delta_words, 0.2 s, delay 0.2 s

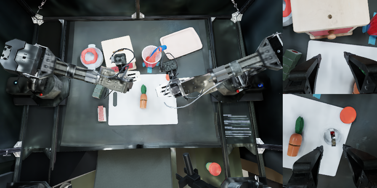R 135 773 205, -8 95 29, 96 0 30, 43. L -84 794 272, -11 86 50, 98 1 19, 50. Camera 888, 1 98 22, 100 -1 0

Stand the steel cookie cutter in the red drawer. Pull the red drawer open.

R right 0 tipaway 0 close 1 L right 6 up 7 tipaway 3 ccw 3 close 1
